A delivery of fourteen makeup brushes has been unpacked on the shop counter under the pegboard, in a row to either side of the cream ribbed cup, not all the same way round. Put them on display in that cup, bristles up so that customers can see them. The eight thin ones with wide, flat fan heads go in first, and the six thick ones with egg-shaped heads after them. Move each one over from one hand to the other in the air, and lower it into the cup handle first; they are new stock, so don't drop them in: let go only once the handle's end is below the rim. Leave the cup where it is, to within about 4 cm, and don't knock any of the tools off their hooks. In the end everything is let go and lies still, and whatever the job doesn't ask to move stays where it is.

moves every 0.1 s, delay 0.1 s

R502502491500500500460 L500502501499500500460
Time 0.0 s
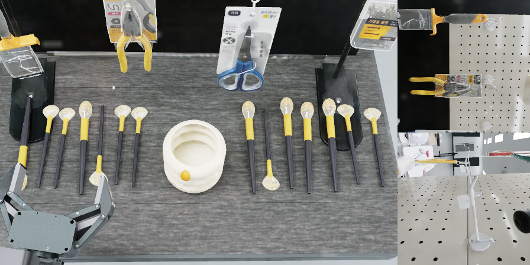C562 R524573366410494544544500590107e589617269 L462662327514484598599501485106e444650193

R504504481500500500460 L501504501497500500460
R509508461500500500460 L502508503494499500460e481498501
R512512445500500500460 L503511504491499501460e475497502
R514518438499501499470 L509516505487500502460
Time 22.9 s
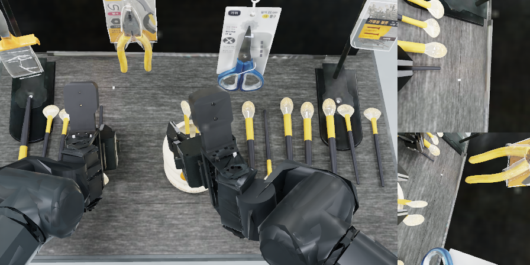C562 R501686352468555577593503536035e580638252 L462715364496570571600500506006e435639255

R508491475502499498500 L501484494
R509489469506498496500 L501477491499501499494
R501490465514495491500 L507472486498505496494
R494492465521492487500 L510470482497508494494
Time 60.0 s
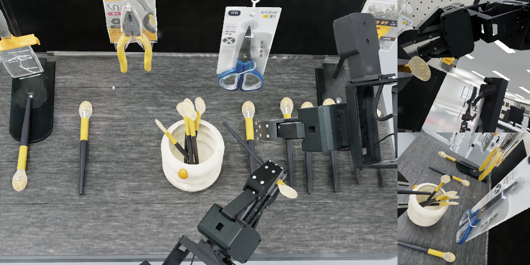C562 R531661338440572534579548538018e609617255 L532666324558474578543590498008e433646239

R539525506506511490500 L470484499475493481492
R542539502507512489500 L469484500473492480492
R543548497506512488500 L471486507473492480492
R542549496506513488500 L474488512473492480492
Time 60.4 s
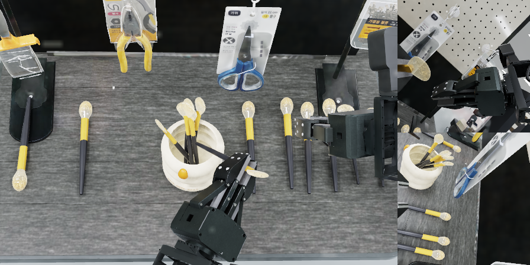C562 R547670342457575550590532529018e614619248 L521660326544493589566570473008e427647230

R540549498506513489500 L477492524474492480492
R540551499506512489500 L482494532474492480492
R539550503505512489500 L484498540474491481492
R537549505504512489500 L486498544475491481492
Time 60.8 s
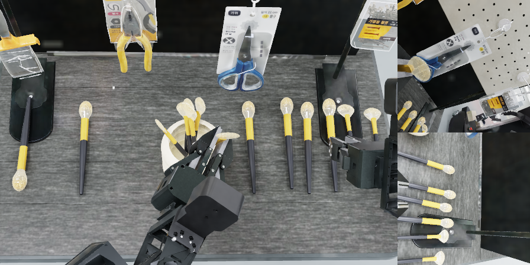C562 R565688344481574564598514514018e616624239 L513660336536520591585534459008e432649227

R528540506504510492500 L488497540478492483492
R522534504503508494500 L488497535482493486492
R514523503502505496500 L493498524488496491492e506493525
R508515502501503497500 L495498516493497495492e495493521
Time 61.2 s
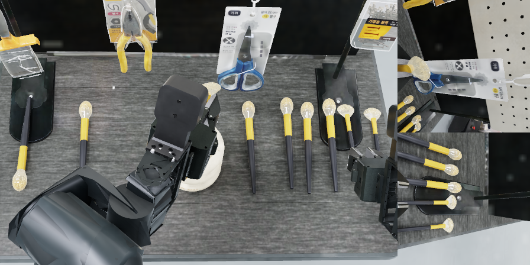C562 R577703347498571570600502501018e612629237 L509660350534539585593502462008e443649235

R503507502 L496499508
R500503500
hold
hold
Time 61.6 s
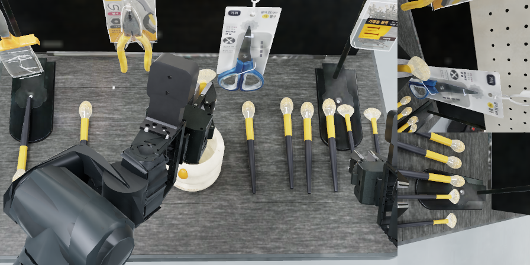C562 R578705347500571570600500499018e610630237 L508659353534542584593498464008e442648240

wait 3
R500503504 L501509499
R500505508 L501517498498500500492
R500508517500499500500 L502530495496501501492
R500509523 L503535495495500501492e491498502
R500512520501499500500 L503539494495500501492e490497504
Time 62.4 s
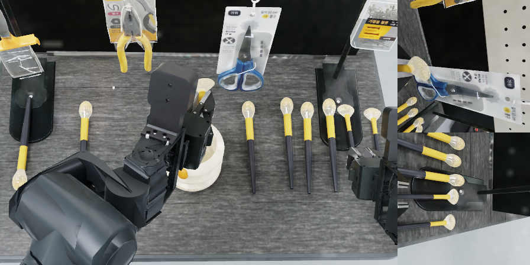C562 R578708350500571570600500500018e607631240 L508665353533544584593497464008e442648239

R500514515 L502536496496501502492
R501515506 L503530496496501502492
R500512503 L503525497497500501492
R500509501 L503515498
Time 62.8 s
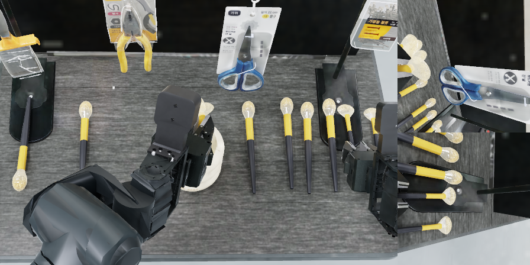C562 R578714356500571571600500501018e601633245 L508681351532550580594496465008e440647240

R499506500 L502511498e492496506
R500502501500499500481 L502505498499501500529e491496507
R500501500499499500481 L500502500500501501529
R501502499499500500490 L502499500500501500523
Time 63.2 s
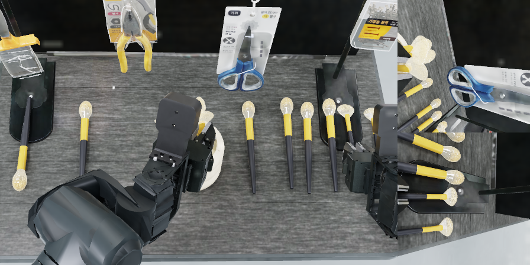C562 R578715356499570571600500501008e600633246 L508684350532551580594496465021e439646241

R501502498499500500494 L502500499500501500506
R500502498499500500494 L502500499
R500502499500500500494 L502500499
R501502499
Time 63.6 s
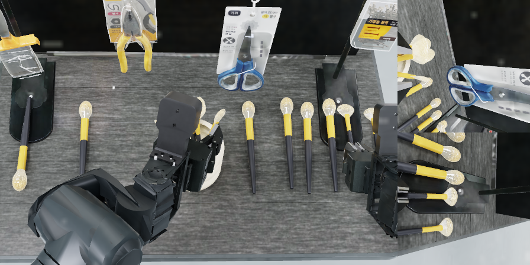C562 R578715356499570571600500501007e600633246 L509684350532552579593496465035e439646241

R501492495 L498497493
R500483492 L495494485
R489468486505497502494 L492490477498500498500
R478459480510494503494 L491486474497501496500
